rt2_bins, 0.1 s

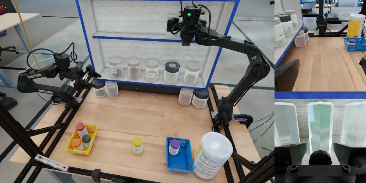R 260 -194 487, 100 -1 0, 1 100 0, 58. L -1 239 257, -1 -98 -18, -100 1 1, 79. Camera -604 -89 740, 74 14 -66, 16 -99 -2

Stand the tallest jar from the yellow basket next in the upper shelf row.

0 121 128 132 128 128 128 69 128 128 128 128 128 128 0
